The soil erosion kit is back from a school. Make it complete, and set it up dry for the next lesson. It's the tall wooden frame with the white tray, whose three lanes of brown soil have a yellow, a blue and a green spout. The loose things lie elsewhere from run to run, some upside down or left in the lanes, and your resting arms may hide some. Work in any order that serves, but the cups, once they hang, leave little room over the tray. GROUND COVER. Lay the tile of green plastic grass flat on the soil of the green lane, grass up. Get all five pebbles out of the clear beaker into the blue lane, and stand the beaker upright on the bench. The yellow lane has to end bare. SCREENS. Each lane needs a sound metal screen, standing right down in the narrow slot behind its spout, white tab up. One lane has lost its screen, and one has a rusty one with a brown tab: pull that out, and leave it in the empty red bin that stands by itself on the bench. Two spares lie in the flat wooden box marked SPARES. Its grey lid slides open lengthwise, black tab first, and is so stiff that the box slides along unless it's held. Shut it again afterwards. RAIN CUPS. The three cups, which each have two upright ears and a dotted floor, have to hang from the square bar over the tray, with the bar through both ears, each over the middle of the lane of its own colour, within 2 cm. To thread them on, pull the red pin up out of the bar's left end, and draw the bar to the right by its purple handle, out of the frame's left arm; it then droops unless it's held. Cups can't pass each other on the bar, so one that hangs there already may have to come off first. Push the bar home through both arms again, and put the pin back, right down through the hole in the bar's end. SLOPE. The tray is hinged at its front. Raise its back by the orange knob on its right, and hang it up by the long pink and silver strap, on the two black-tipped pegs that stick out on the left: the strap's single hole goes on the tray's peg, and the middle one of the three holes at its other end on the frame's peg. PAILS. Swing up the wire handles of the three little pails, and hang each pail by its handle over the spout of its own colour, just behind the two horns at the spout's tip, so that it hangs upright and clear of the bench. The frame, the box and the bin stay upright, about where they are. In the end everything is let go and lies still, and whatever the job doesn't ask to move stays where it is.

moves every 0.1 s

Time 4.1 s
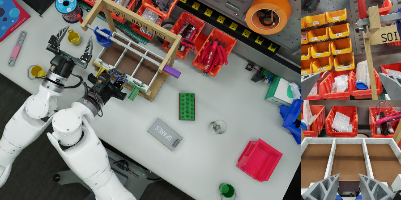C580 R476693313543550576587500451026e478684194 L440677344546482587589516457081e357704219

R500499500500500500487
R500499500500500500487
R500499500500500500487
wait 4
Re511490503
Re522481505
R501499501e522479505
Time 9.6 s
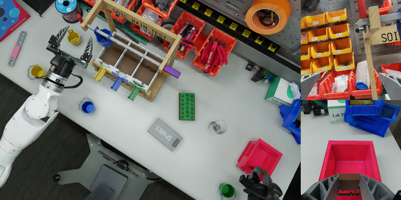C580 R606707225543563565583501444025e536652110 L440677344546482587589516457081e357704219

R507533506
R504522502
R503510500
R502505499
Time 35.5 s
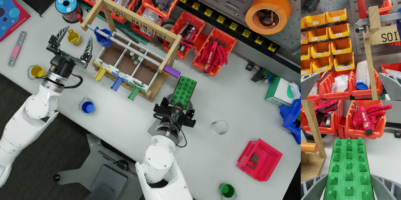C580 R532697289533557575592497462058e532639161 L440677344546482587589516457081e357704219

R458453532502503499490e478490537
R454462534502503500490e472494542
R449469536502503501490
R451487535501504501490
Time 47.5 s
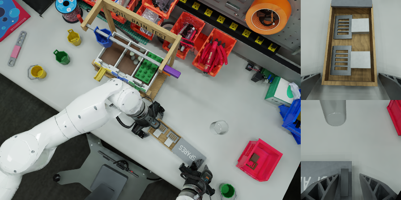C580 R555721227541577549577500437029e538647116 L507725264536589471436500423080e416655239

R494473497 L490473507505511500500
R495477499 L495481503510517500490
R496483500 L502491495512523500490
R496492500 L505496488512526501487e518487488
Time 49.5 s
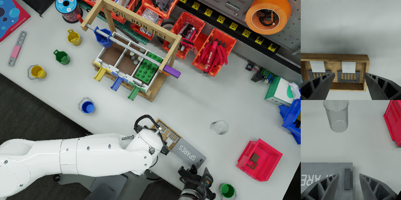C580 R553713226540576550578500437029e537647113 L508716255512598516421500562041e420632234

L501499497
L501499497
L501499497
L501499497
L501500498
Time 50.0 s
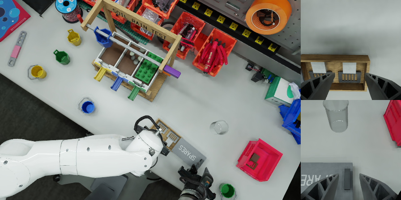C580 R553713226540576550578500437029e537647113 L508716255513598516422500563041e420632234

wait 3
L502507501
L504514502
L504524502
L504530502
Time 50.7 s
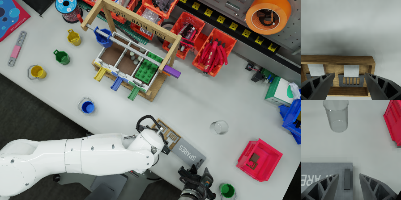C580 R553713226540576550578500437029e537647113 L510722256513598516422500563041e422635234

L502525502
L501517502
L501508501500500500471
L500503500500501501471
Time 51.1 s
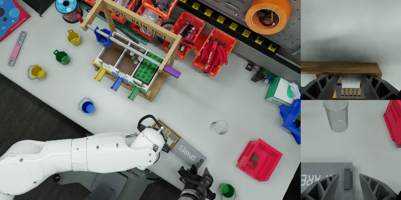C580 R553713226540576550578500437029e537647113 L511728256513598516422500563027e423639234

L500501500500501501484
L500501500500500500487
L499501499500500500487
L499501499500500500487
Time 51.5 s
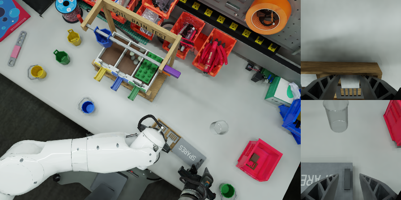C580 R553713226540576550578500437029e537647113 L511728256513598516422500563025e423638233

hold
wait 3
L500493500
L500486500
L500471503502496498490
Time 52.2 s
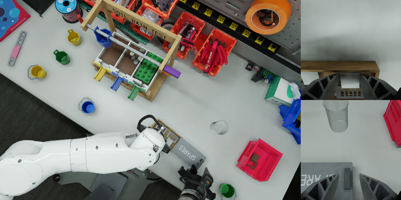C580 R553713226540576550578500437029e537647113 L510725256512598516421500562025e422637234

L499462504502493496490
L497466506504485492490
L494475508505477489490
L489480506504476488490
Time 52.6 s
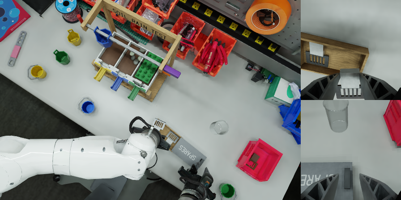C580 R553713226540576550578500437029e537647113 L508713259519595525408508539025e415629236

L488480508504476488490
L487480511503476487490
L487480512503476486490
L485480514502477485490
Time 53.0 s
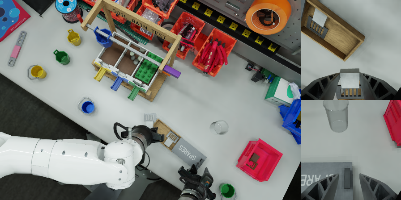C580 R553713226540576550578500437029e537647113 L502706264525589538403526504025e405625240

L484481514501478484490
L482481518501477483490
L482481518500477483490
L481482519499478483490
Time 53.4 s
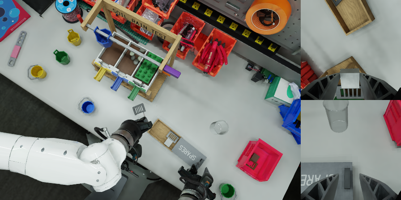C580 R553713226540576550578500437029e537647113 L495700271530582548414545476025e395625243

L481483520499479482490
L480484521498479481490
L479485522497479481490
L479486523497480480490
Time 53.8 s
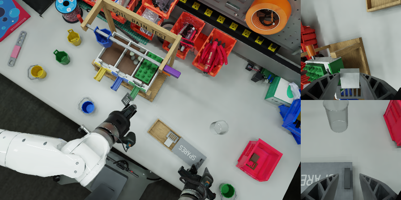C580 R553713226540576550578500437029e537647113 L486694280536575556444565449025e382629246

L479486524497480479490
L471479536499475476490e473460483
L463476546498470473490e465482491
L460478547497469471490e459506499
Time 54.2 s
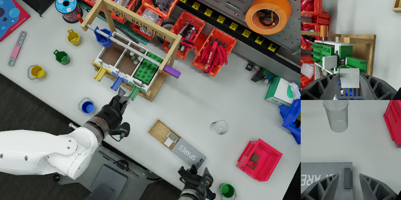C580 R553713226540576550578500437029e537647113 L480689288541567562477573436025e373622243

L462481544496472472490e459522503
L468487537495476473490e463527503
L477491528495481475490
L484493523495484476490
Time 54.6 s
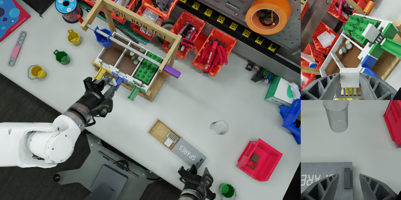C580 R553713226540576550578500437029e537647113 L468684302543555572527568432025e360631244

L484494524495485477490e480514498
L485495523494486476490e482513497
L484496524495486476490
L486498522494486476490
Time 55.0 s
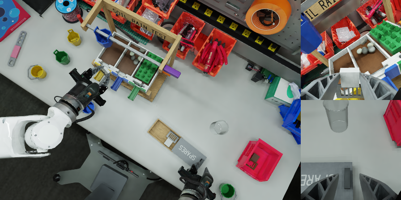C580 R553713226540576550578500437029e537647113 L463682311545546576558549436025e353637243

L489500520494487475490
L492500520495488475490
L492503518494489476490
L494502515495491480490
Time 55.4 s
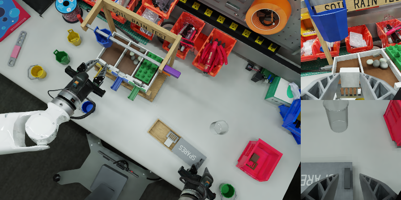C580 R553713226540576550578500437029e537647113 L460682318547535581583514446025e349644242

L495502513497493484490
L497500508498495489490
L497500506498497494490
L499497504500499497490
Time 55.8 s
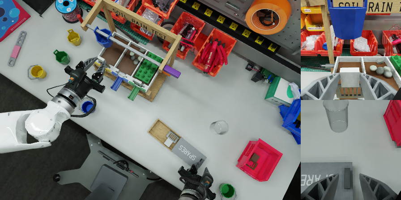C580 R553713226540576550578500437029e537647113 L459683321547531583587501450025e349647242

L499498503e499505500
L499498502
L499498502
L499497502
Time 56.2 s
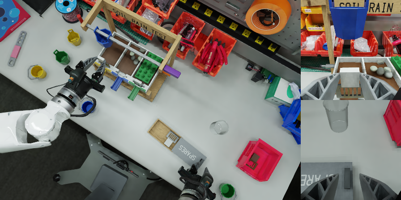C580 R553713226540576550578500437029e537647113 L459683321547531583587501451025e348648242

L499497502
L500497502
L500498501
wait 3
L499503499500500502490
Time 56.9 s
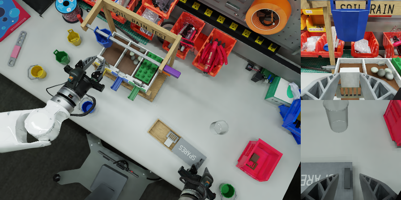C580 R553713226540576550578500437029e537647113 L458683322547531583587501451025e348648242

L498506498500501503490
L499506498
L499507499
L499509500
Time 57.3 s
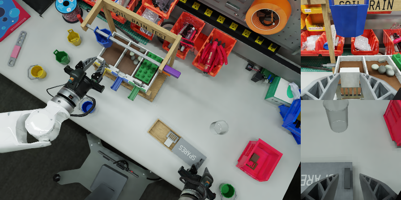C580 R553713226540576550578500437029e537647113 L458685321547531583587503450025e348648242

L499510499
L499511499
L499511499
L500513499
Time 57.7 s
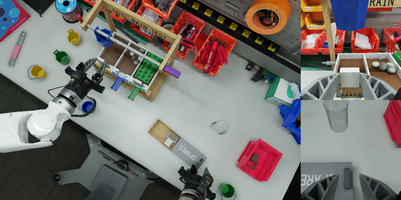C580 R553713226540576550578500437029e537647113 L458687321547530583587503450025e348649242

L500515499
L500515499
L500514499
L500513499
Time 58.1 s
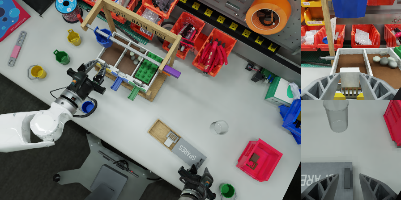C580 R553713226540576550578500437029e537647113 L458691321547531583587503450025e349650242

L500511499
L500508499
L500506499
L500505499
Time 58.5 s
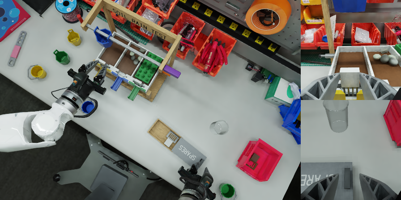C580 R553713226540576550578500437029e537647113 L458693321547531583587503450025e349651242

L500504499
L500503499
L500503499
L500503499
L500503499
R499500501498497498500 L500503499499500501514
R498500502497495497500 L500503499499500501513
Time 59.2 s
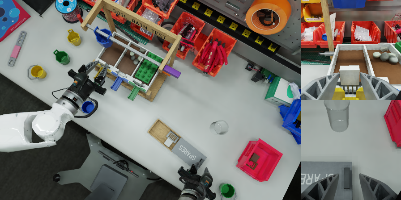C580 R553713226540576550579498439029e537647113 L458694321546532582587503450032e349651242

R494500505494488493500 L497497494500500500508
R492500505492483490500 L494490490
R489502506490480488500 L489485482
R489502506489478487500 L486482477
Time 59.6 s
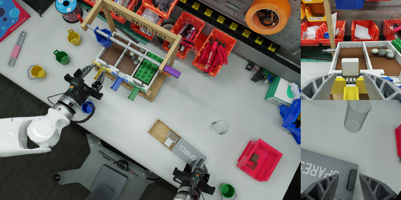C580 R550713228540576551590478463029e538645116 L455692315546533582587503450036e345650241

R487502507488477487500 L490485481
R488502507488478487500 L494489488
R488502507488477487505 L496492495
R488502506488477487505 L498494499
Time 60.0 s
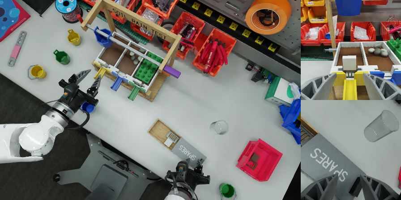C580 R545713231538577551590456500032e538643120 L452690310547532582586503450036e342649238

R488502506488478488500 L499495501
R487502506488478488500 L499496501
R489502506488478488500 L499496501
R491501506488477487500 L499496501
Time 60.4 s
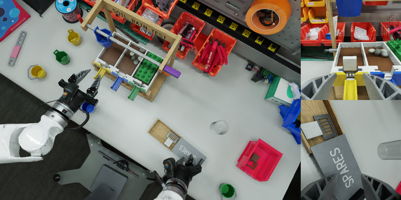C580 R540714234535579550574444538033e538636126 L452689310547532582587503450036e342649238

R492501506488478487500 L500497501
R491501506487478488500e489458523
R491500506487477488500e484453525
R495498506488477487500
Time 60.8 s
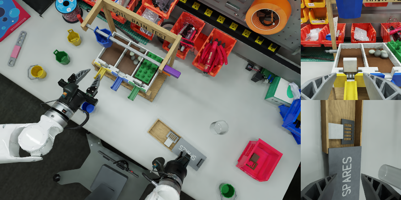C580 R535715236532582547545443569033e534622135 L452689310547532583587503450036e342649238

R494499505488477488505
R493500505487477489505
R493500506487477489500
R493500507487476490500
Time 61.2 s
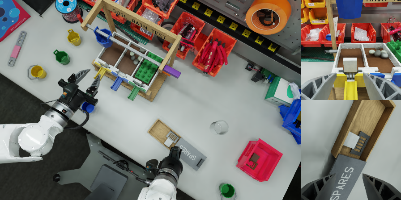C580 R531715239529585543513451586038e527611143 L452689310547532583587503450036e342649238

R493500506487476491500
R494500506487476491500
R493500506487476493500e480484520
R493500506487476494500
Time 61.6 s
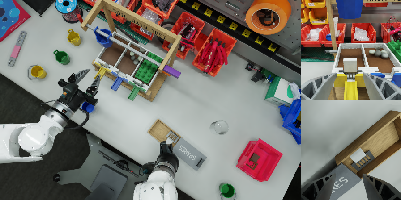C580 R526716241524590536475470592038e520604151 L452689310547532583587503450036e342649238

R495499507487476494500
R493500507487476496500
R492501507487476498500
R492500507487476499500
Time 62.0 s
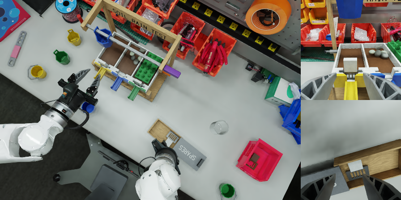C580 R522716243516596524437491578038e515603158 L452689311547532583587503450036e342649238

R494500506490481499500
R495500506492485499500
R496501504494490500500
R497500504497494500500
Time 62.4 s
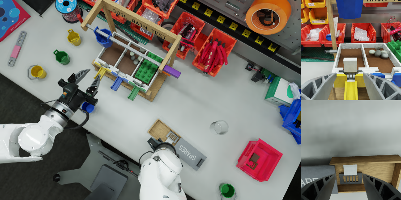C580 R521716244513598517424499564038e513604163 L452689310547532583587503450036e342649238

R499500502498497500500
hold
hold
hold
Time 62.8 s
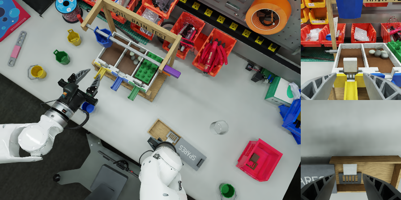C580 R521716245513598516422500563038e513605165 L452689310547532583587503450036e342649238

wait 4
R500509503500499500500
R500518506
R501526506
R503529506501499500500
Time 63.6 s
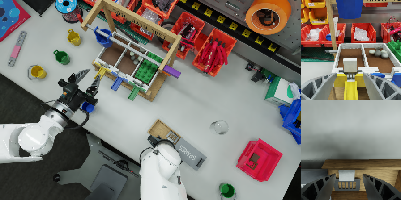C580 R521723247513598516421500562038e513608168 L452689310547532583587503450036e342649238

R501522505
R498514503
R499506504500500500474
R499502502500500500474
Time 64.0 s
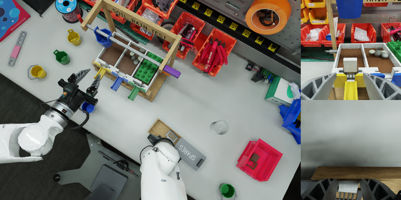C580 R520729248513598516421500562026e513611171 L452689310547532583587503450036e342649238

R500500501500500500485
R500500501500500500486
R500500501500500500486
R500500500500500500486
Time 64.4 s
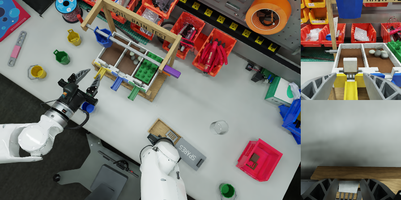C580 R520729249513598516421500562026e513611171 L452689310547532583587503450036e342649238

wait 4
R498494502 L495502506499504501500
R496489503 L490504511498508501500
R495476506501501500490 L474507526497513502500
R498481504 L477508521497511502500
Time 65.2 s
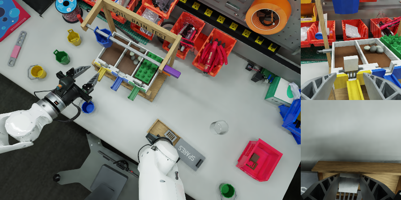C580 R519723249512598516422500563026e512609170 L449691315559536573577502436036e334649233

R499476506502501500490 L468508530497510502500
R499484502 L484507516498511501500
R493483512506509507490 L469508528498508502500
R487484517509517513490 L475511523496517502500
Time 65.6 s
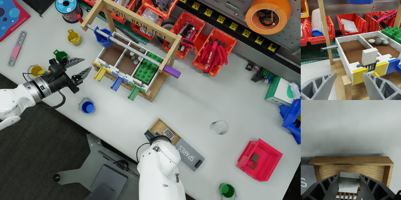C580 R516718251508598518426494567026e512607168 L444693320570539560565501424036e330649229

R486480523511521514490 L470508529497510502500
R483481523512522515490 L478506522498505502500
R482480523512521516490 L495503506499504501500
R480480522511521516490 L496502504
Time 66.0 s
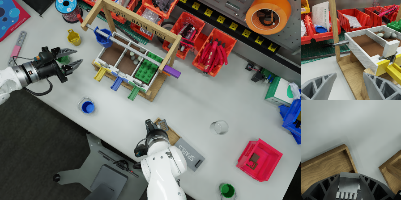C580 R508709261493593536460465584026e516607163 L435695328575542550556500417036e331649230

R480479522512521516490
R478478521512521516490
R478478520511521516490
R477477522511521516490
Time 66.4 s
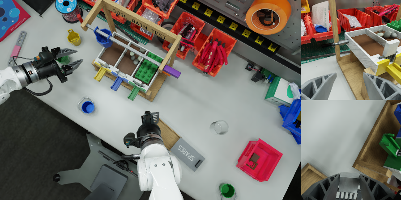C580 R500702270487585552494447585026e519608159 L435695329575542550556500417036e331649230

R477478521511521516490
R476479520511521516490
R477480520511520516490
R477481520511520516490
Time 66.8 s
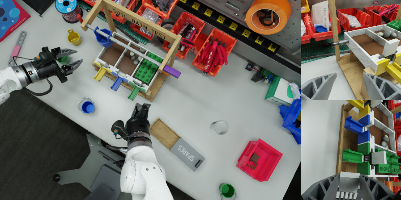C580 R490691280489569571539437567026e522612159 L435696328575543550555500417036e331649230

R478483520511521516490
R477484519511520516490
R478486519511520516490
R479488520510520516490
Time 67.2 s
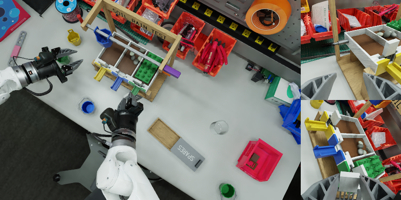C580 R483683289499554584572442538026e523619165 L435696328575543550555500417036e331649230

R480491520510520516490
R481491521511520516490
R483494522511520516490
R485496522511520516490
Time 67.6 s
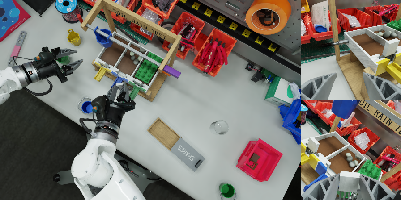C580 R478679298516541590591458503026e517627178 L435696328575543550555500417036e331649230

R489500522511520516490
R491503522510521516490
R494508522510521516490e470532532
R495509522510520516490e468532529
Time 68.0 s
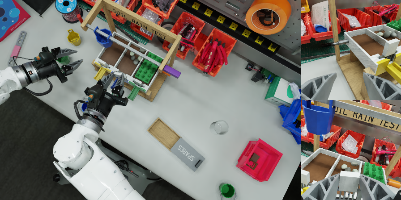C580 R476679307535533588593482469026e506637191 L435696328575543550555500417036e331649230

R499512518508517514490
R500509515507514511490
R501506510504509507490
R500504506503506504490
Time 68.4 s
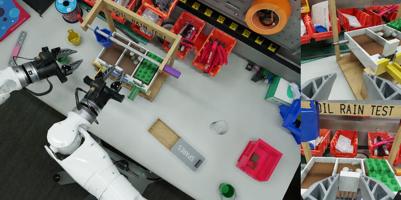C580 R476682312545531583588498453026e497644197 L435696328575543550555500417036e331649230

R501502503502503502490
Re497497501
Re498495500
R501498500
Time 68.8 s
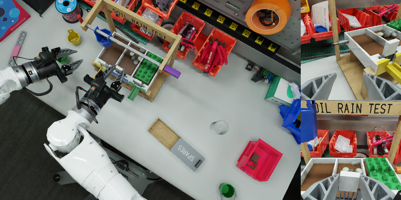C580 R476683312546531583587500451026e496644198 L435696328575543550555500417036e331649230

hold
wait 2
R500501500498500497490
R500503499496499495490
R500504499496499495490
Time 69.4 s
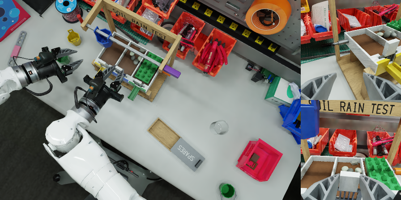C580 R475684312547532583588495452026e495643198 L435696328575543550555500417036e331649230

R501505499496500495490
R500506500498500497490
R500505500
R500507499e497495501
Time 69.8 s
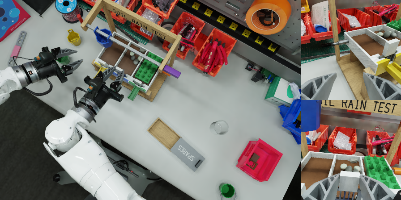C580 R475686312548532582588491452026e494643198 L435696328575543550555500417036e331649230

R500509499e496494501
R499508500
R499509500
R499510500
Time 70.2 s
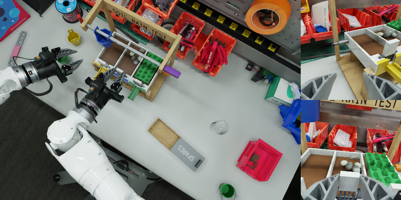C580 R475689312548532582588491453026e493643199 L435696328575543550555500417036e331649230

R500511500
R500511500
R500511500
R499509500e496498501
